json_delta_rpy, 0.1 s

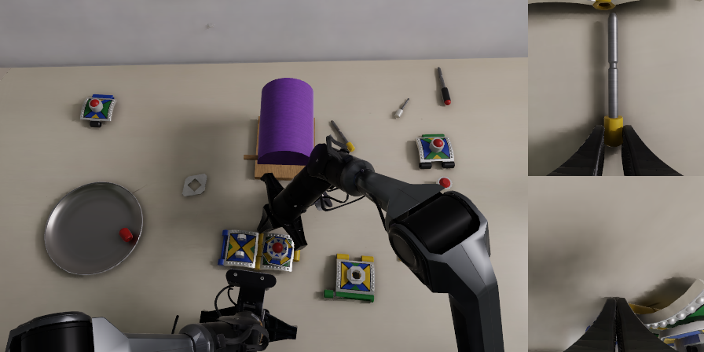R 296 22 16, -24 52 -82, -91 -41 0, 0. L 120 44 19, 26 -4 -96, -16 -99 -1, 12. Camera 10 -1 872, 43 3 -90, 1 -100 -3

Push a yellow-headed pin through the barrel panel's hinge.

{"left": {"position": {"x": 1.4, "y": -0.2, "z": 0.5}, "grip": 0.00}}
